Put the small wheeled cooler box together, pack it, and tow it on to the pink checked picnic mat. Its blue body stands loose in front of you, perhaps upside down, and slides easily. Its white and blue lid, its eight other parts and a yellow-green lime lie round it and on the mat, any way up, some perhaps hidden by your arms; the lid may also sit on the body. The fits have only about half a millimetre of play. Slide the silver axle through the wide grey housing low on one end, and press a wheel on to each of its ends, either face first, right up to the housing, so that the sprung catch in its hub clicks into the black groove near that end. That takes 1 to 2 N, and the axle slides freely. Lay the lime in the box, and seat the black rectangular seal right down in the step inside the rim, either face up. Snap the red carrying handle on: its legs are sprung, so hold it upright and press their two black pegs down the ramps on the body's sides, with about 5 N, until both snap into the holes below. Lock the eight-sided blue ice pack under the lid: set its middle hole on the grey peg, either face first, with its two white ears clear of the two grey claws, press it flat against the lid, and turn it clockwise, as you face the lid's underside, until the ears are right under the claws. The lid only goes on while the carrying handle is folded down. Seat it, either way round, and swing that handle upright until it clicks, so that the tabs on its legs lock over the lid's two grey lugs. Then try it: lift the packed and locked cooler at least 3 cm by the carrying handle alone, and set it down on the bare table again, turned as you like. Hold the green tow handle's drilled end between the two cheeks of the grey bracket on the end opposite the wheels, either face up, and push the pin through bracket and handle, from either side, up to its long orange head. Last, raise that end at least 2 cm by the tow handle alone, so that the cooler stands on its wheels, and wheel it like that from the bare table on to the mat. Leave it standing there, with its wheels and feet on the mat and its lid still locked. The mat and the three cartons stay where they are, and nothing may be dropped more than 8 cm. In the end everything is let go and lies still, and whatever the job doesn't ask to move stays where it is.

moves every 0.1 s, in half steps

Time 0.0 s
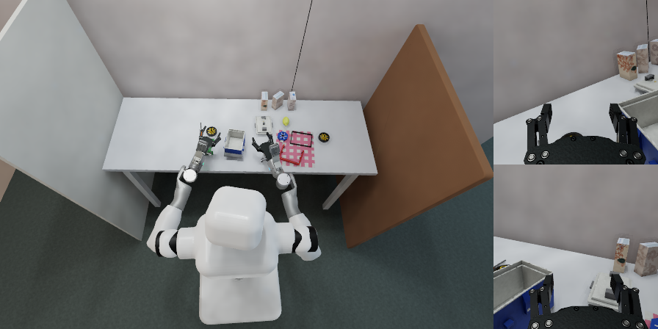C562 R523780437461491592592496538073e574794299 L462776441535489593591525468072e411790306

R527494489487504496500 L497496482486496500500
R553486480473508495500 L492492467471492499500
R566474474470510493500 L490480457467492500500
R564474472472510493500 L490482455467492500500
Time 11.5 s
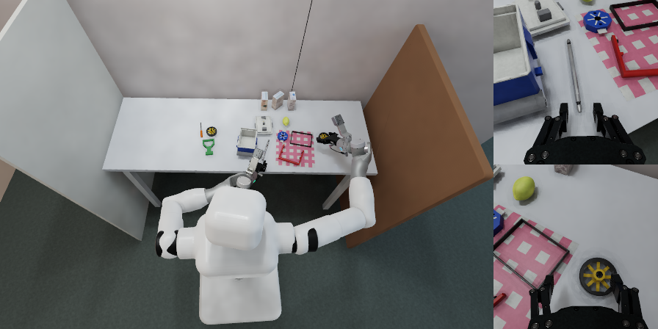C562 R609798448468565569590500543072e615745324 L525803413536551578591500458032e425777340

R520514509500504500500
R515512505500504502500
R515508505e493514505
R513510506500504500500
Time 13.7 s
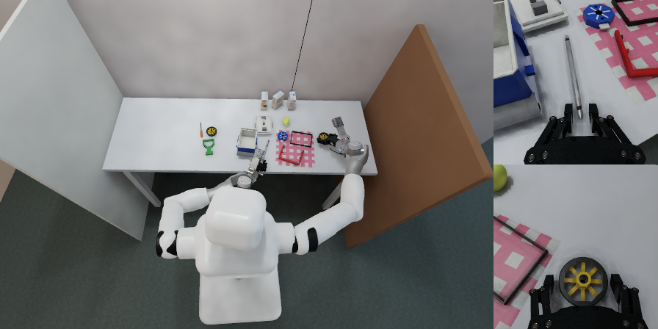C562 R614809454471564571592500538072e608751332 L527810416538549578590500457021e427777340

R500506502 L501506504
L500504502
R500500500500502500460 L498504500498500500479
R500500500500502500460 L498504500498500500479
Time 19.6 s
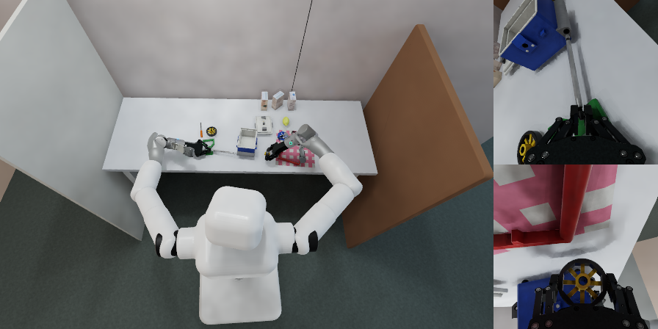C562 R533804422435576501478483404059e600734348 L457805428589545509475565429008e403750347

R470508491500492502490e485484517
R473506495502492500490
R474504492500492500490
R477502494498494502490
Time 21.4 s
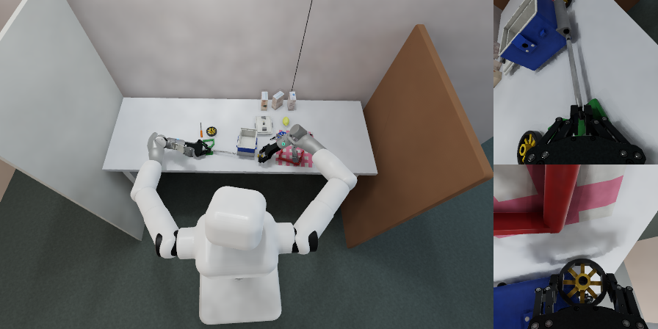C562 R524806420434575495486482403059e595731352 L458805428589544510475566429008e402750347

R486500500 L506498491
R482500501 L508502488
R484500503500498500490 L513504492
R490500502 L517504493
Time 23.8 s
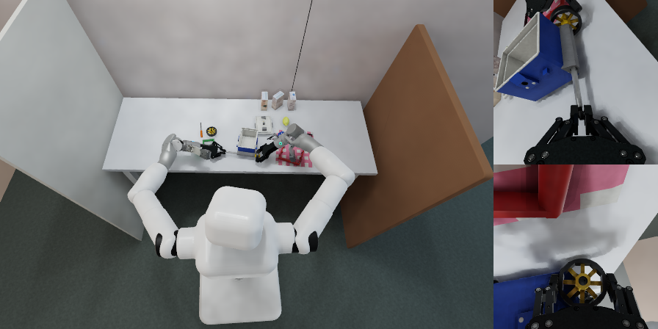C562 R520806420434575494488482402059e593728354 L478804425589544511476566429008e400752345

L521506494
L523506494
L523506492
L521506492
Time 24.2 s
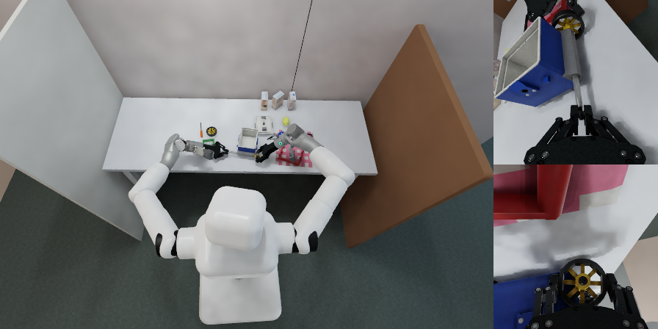C562 R520806420434575494488482402059e593728354 L481804425589544511476566429008e401752345

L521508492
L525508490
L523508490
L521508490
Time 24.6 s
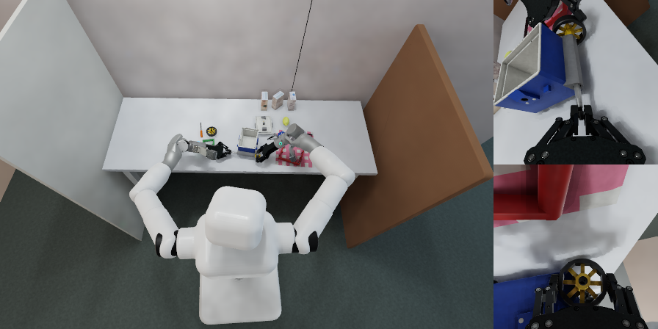C562 R520806420434575494488482402059e593728354 L485804425589544511476566429008e402752346

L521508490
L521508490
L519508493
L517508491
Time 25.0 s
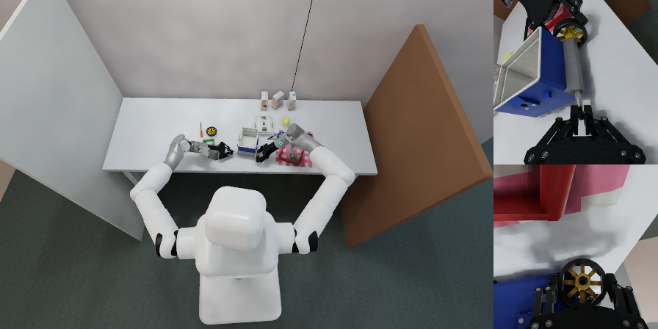C562 R521806420435575495487482402059e593728355 L487804425589544511477566429007e402753346

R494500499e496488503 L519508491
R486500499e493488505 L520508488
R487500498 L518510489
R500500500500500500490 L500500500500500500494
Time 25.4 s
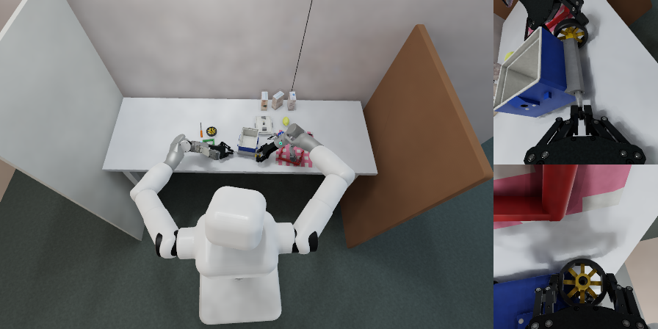C562 R521806421435576495487482403059e592726355 L488804425589544512477566429007e402753346

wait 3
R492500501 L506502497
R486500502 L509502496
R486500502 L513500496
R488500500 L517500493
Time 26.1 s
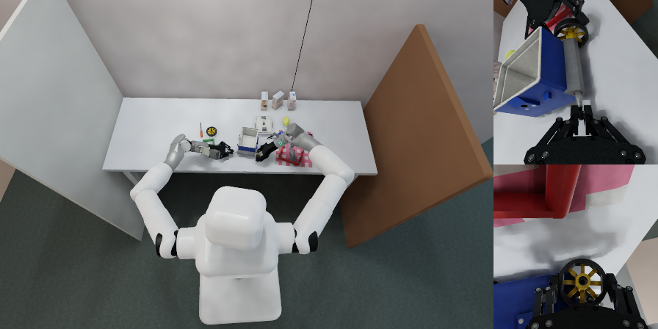C562 R521806421435576495486482403059e592726355 L488804425589544513477566428007e402752346

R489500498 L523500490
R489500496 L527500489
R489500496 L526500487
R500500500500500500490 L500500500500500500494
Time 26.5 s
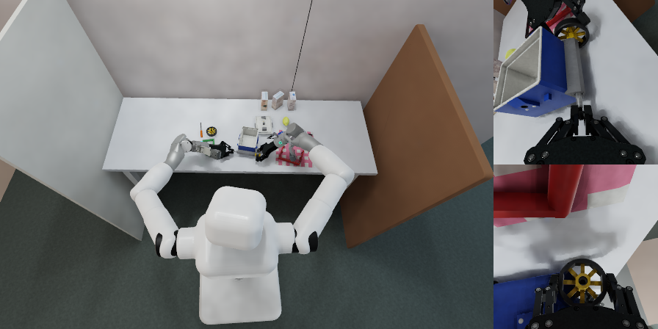C562 R521806422435576496486482403059e592726355 L488804426588545514478566428007e402752346

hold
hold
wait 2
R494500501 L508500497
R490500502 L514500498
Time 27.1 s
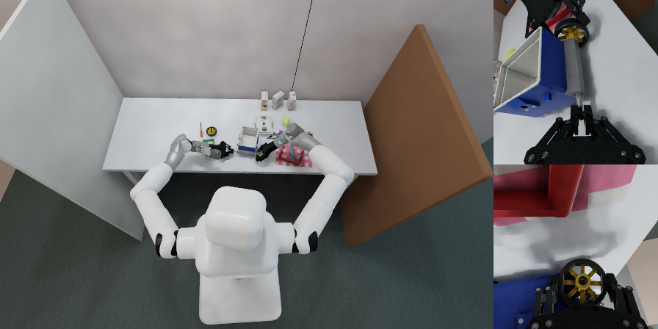C562 R521806422435576496486482403059e591726355 L488804426588545514478566428007e402752346

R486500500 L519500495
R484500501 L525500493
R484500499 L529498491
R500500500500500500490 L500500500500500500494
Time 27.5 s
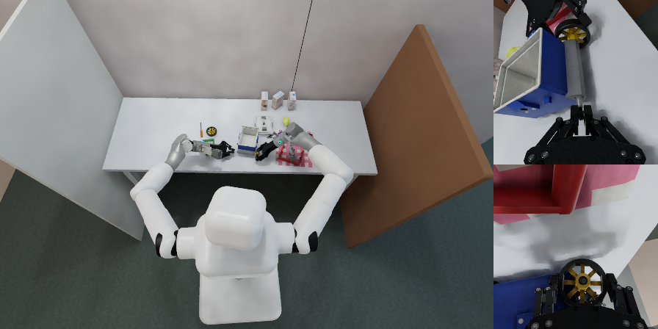C562 R520806422436577496485483403059e591726356 L489804427588545515478566428007e402752346

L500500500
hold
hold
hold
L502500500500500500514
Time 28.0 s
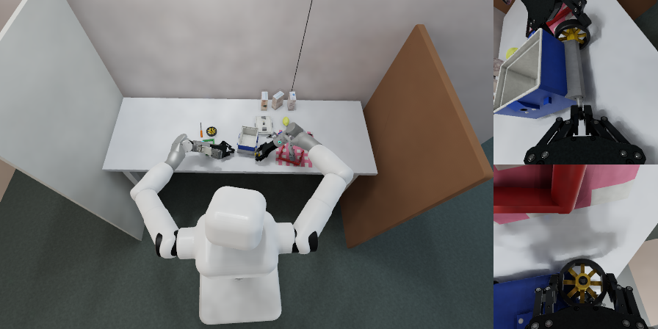C562 R520806422436577496485483403059e591726356 L489804427588545515478566428008e402752346

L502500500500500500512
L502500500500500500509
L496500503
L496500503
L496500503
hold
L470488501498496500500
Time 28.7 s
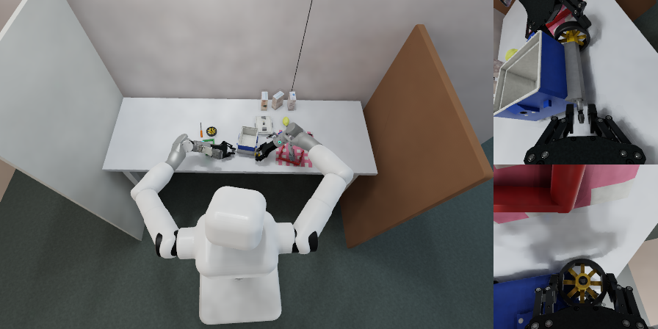C562 R520806422436576496485483403059e591726356 L489804426588545515478566428018e402752346

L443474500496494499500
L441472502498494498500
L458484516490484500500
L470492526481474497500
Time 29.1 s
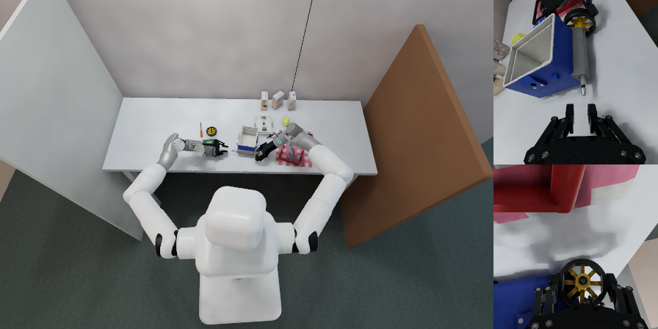C562 R520806422436576496485483403059e591726356 L479800428587546520486561422018e397750343

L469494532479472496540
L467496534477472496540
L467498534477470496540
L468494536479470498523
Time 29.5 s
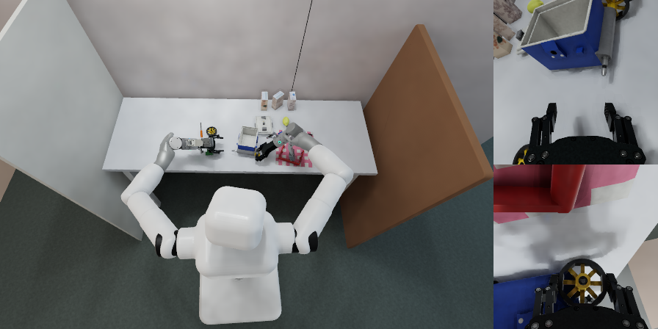C562 R520806422436576496485483403059e591726356 L472800435582548531506547412065e395749342

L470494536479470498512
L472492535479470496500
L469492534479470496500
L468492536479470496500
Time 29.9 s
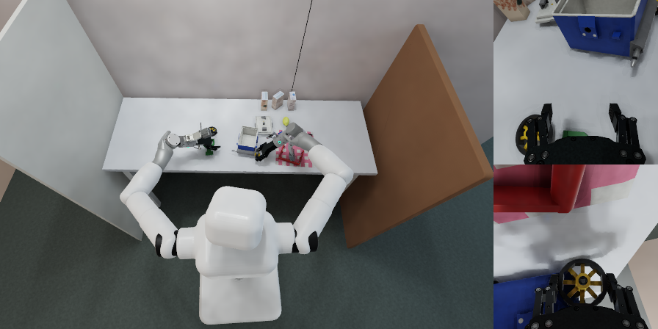C562 R520806422436576496485483403059e591726356 L466799442575552540527531409072e395748342

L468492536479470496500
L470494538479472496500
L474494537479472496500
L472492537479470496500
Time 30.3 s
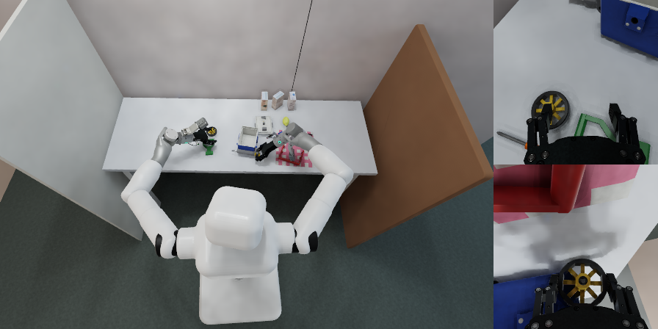C562 R520806422436576496485483403059e591726356 L459799449567558546547515413072e396747344

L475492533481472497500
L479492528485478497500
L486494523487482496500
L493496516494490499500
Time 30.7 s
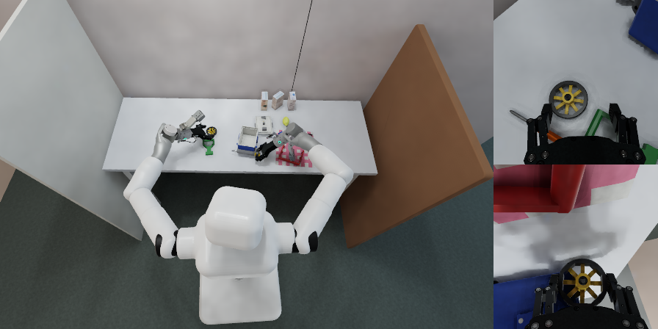C562 R520806422436576496485483403059e591726356 L454799454561562550560505420072e398746346

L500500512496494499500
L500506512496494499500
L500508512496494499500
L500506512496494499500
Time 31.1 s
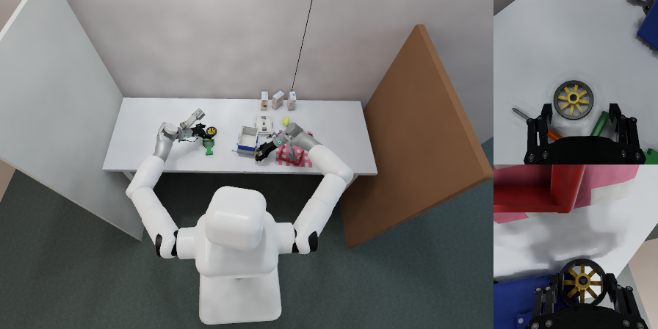C562 R520806422436576496485483403059e591726356 L454800456559564550563503423072e400746347

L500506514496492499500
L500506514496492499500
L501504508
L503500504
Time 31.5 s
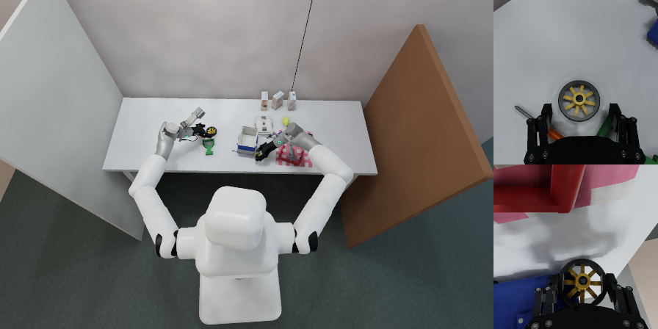C562 R520806422436576496485483403059e591726356 L453802458557565551566501425072e402747348

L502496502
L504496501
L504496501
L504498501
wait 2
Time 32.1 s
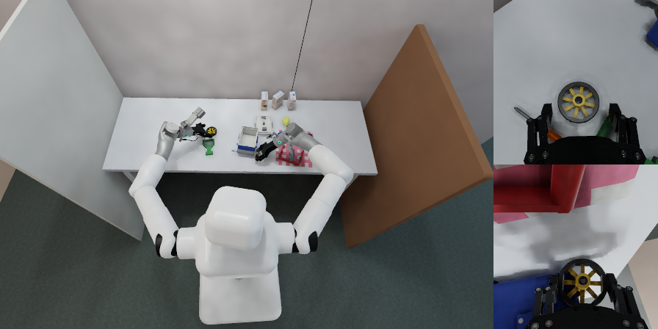C562 R520806422436576496485483403059e591726356 L454801458557564551566501425072e403747349

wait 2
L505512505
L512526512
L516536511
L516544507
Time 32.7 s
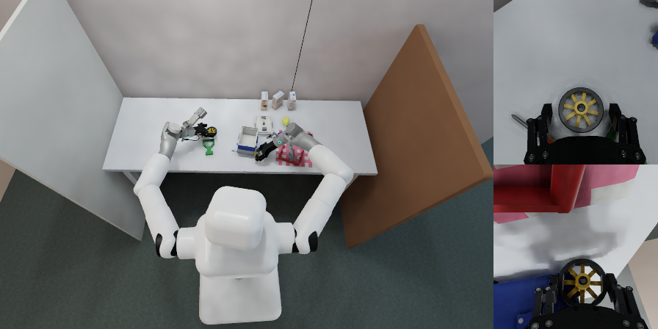C562 R520806422436576496485483403059e591726356 L456805461557564552567501426072e407748351

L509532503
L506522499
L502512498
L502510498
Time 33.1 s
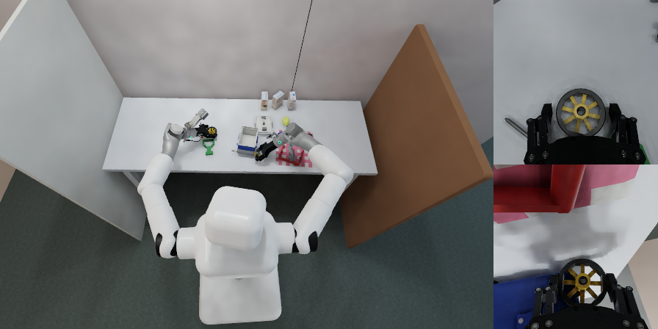C562 R520806422436576496485483403059e591726356 L457808462557564552567501426072e409749352

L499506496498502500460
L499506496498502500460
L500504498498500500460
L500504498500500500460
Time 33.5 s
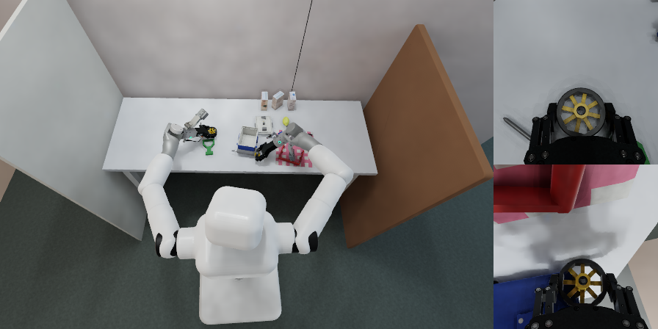C562 R520806422436576496485483403059e591726356 L457808462557564551567500425059e410749352

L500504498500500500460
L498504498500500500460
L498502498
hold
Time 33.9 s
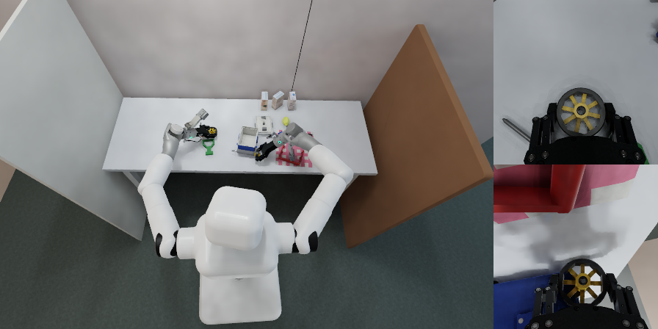C562 R520806422436576496485483403059e591726356 L457808461558564551566500425059e409748352

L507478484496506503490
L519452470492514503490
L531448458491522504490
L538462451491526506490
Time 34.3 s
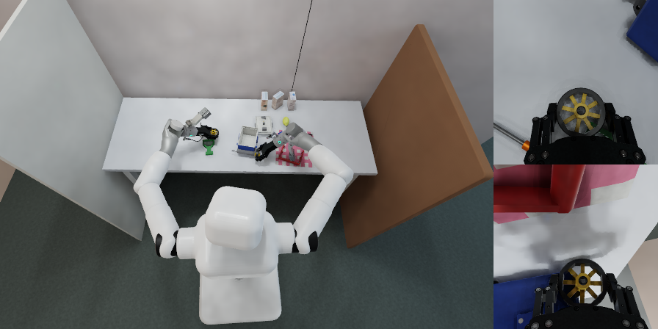C562 R520806422436576496485483403059e591726356 L461803454561569540558496418059e407745352

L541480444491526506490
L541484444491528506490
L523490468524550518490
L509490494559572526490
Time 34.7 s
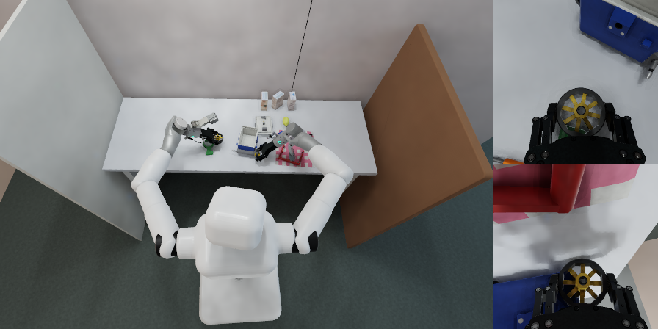C562 R520806422436576496485483403059e591726356 L467801445564572527529510405059e406741352

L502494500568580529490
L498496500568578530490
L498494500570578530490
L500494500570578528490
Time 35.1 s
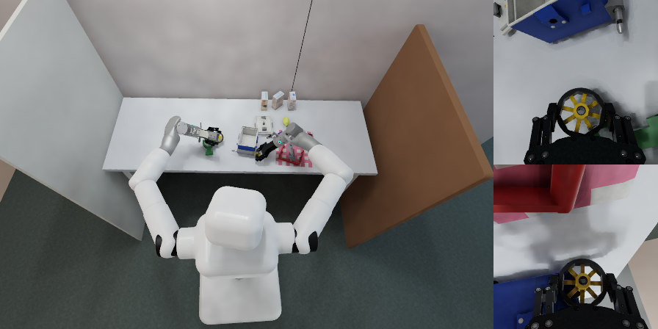C562 R520806422436576496485483403059e591726356 L467801445563572527468557424059e405739352

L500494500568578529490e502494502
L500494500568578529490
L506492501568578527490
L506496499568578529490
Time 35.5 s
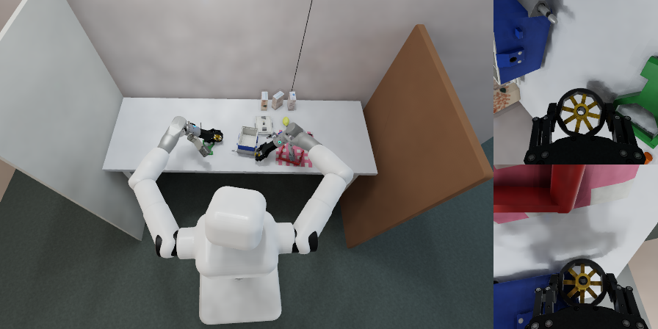C562 R520806422436576496485483403059e591726356 L466801446563572528428568486059e405737353

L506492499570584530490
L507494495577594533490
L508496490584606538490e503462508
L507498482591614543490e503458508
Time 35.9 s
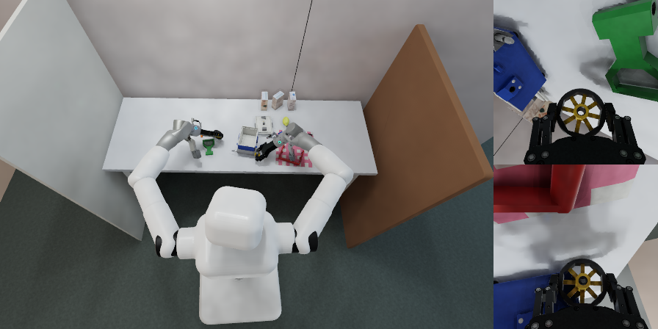C562 R520806422436576496485483403059e591726356 L467800449563571532425546547059e406734354

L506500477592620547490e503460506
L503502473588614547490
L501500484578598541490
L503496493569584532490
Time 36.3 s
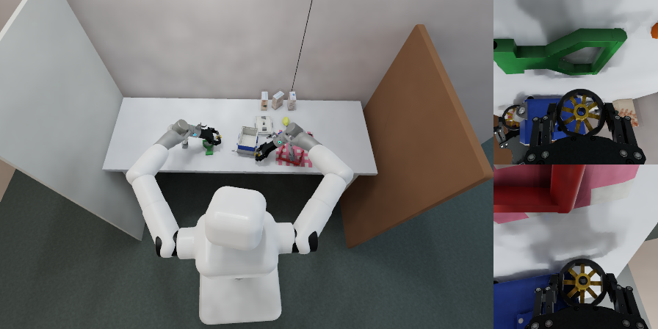C562 R520806422436576496485483403059e591726356 L467800445564572527480482596059e406729354

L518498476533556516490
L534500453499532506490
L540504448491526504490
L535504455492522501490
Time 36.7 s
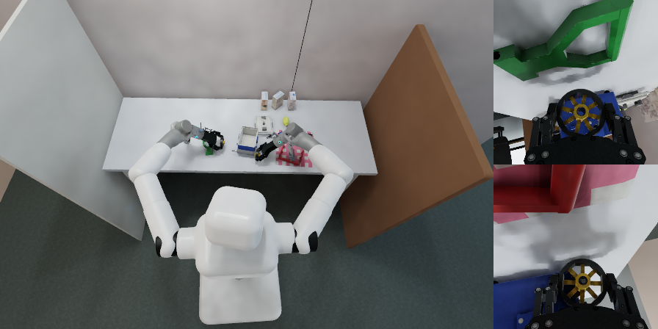C562 R520806422436576496485483403059e591726356 L473801437565575514506477597059e409727356

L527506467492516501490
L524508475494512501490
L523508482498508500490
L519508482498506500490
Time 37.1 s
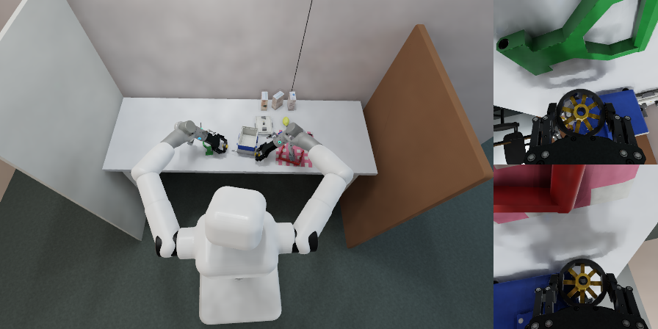C562 R520806422436576496485483403059e591726356 L477803432565575506513480597059e411728357

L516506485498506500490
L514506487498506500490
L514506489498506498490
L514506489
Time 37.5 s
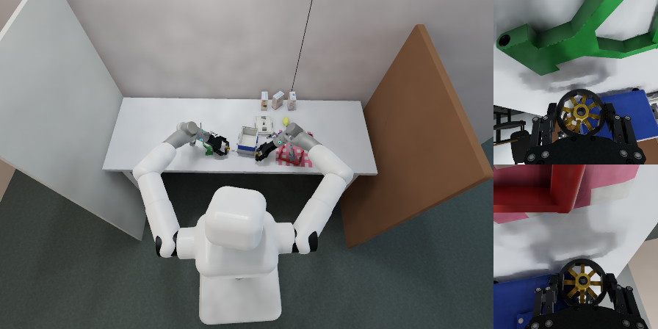C562 R520806422436576496485483403059e591726356 L479804430566575503517481597059e412728357

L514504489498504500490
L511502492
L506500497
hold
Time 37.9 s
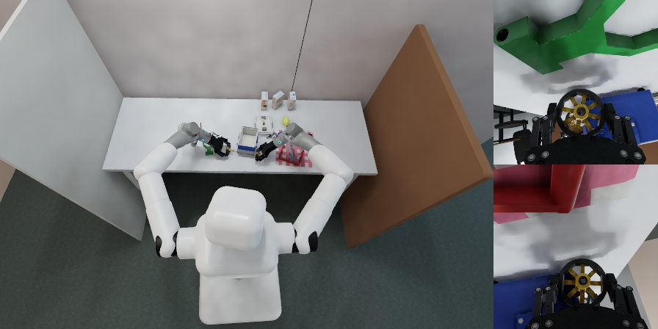C562 R520806422436576496485483403059e591726356 L480805429566575502518482597059e412729357

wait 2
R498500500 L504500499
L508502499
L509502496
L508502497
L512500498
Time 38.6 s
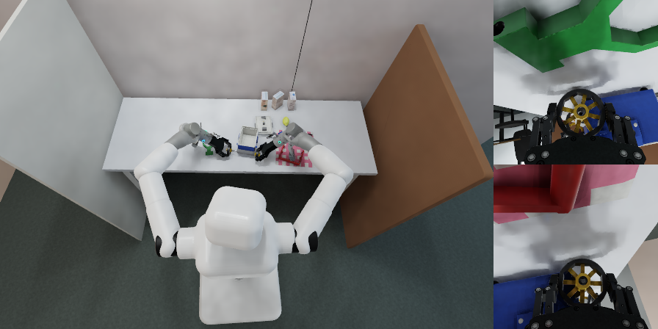C562 R520806422436576496485483403059e591726356 L482805428566575501518482597059e413729357

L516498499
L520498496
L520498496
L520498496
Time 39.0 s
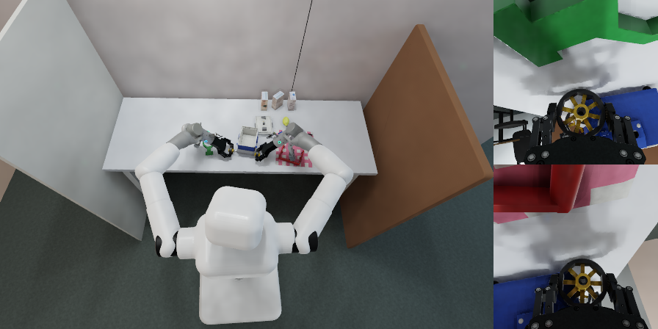C562 R520806422436577496485482403059e591726356 L485806428565576501518482597059e414729358

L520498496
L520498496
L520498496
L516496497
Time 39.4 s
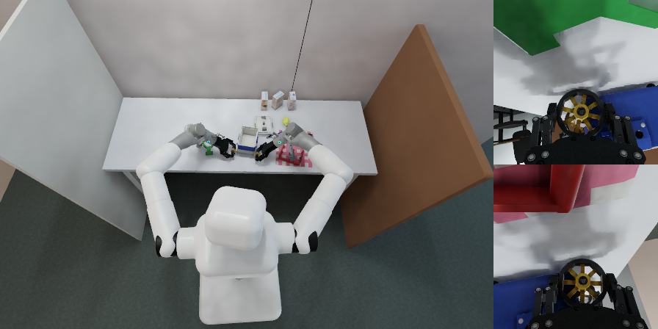C562 R520806422436577496485482403059e591726356 L488806427565576501518482597059e415728358

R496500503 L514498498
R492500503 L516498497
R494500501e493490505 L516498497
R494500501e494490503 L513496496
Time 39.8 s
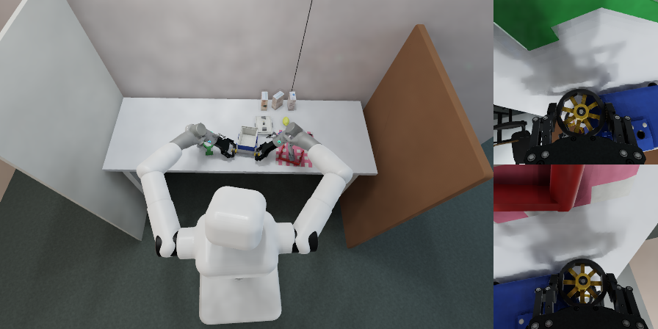C562 R520806423436576496484482403059e590726356 L488806427565576502518482597059e415728358

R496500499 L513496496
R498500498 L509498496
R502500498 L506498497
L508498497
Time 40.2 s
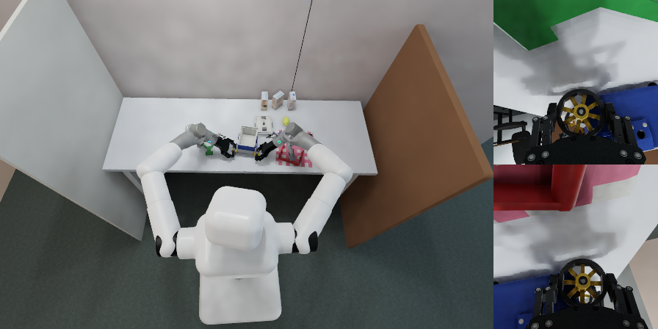C562 R520806423436576496485482403059e590725356 L489806427565576502518482597059e414728358

L508498497
L508498497
L508498497
L508498497
L506498497
L506498497
L506498499
R497500494504492499490 L503498485500492500490
R494500491510484498490 L501498473500484500490
R489500486512480500490 L497498462498484500490
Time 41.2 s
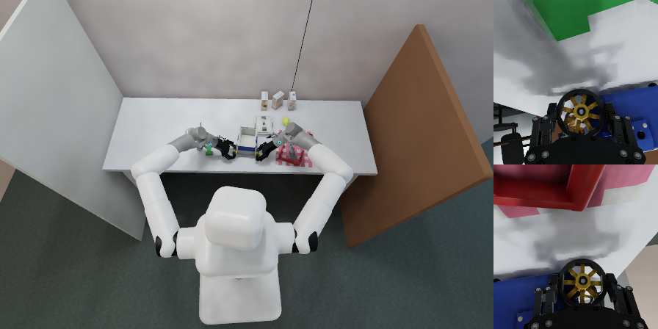C562 R520806422437578496491488401059e590724356 L489806424564576507510482598059e410726356

R487498482510480500490 L495496460498484500490
R487498482510480500490 L495496462500484498490
R487498484508482501490 L496496466500486498490
R490500488504488501490 L498498476498490500490
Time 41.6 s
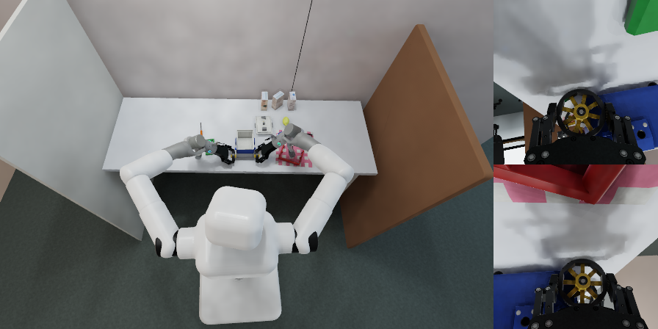C562 R519806420438578494503495400059e591724356 L488806418563576514499482598059e401724352

R490500490504490501490 L498498480500492500490
R490500490506488501490 L499498482500492500490
R488498490505490503490 L498498480498492498490
R488498492505490503490 L499498482500494498490
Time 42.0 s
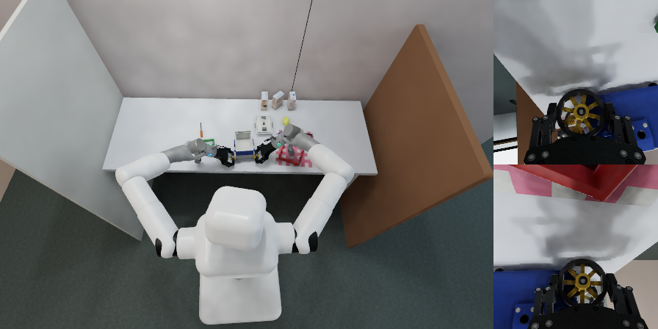C562 R519806419438578493509499400059e591723356 L487806415562576518493483598059e398723349

R490500492502492502490 L500496488500496500490
R489500494 L503498493
R487498496 L506498497
R489498496e494490503 L504498499
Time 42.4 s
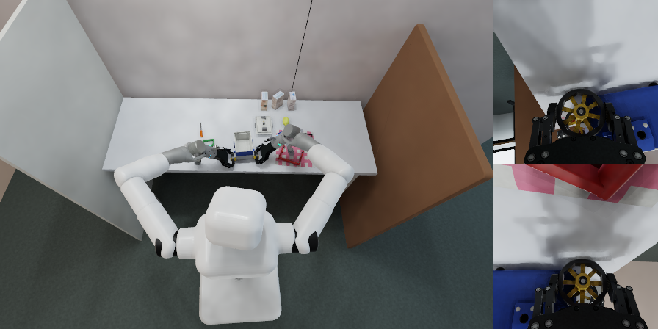C562 R519806419438578493511500401059e591723356 L487806414562576519491483598059e397723349

R489500496e494490503 L504498499
R491500495 L502498498
R495498497 L498496498
R493498497
